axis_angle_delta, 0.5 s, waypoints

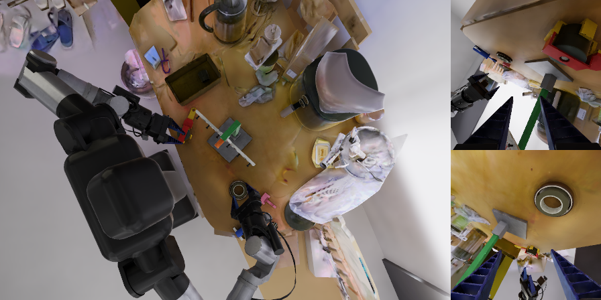R 302 -171 137, 14 63 -76, -83 -34 -43, 80. L 182 129 129, 51 -67 -54, 51 74 -43, 45. Camera 281 -58 1347, 3 5 -100, 90 -44 1

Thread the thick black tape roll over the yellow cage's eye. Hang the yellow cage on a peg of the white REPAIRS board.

right position: 0.7 -1.5 -4.8; rotation: -0.43 0.89 -0.11 15.7; gripper: 8.1
left position: -2.4 4.2 -4.3; rotation: 0.88 -0.11 -0.46 21.3; gripper: 4.6
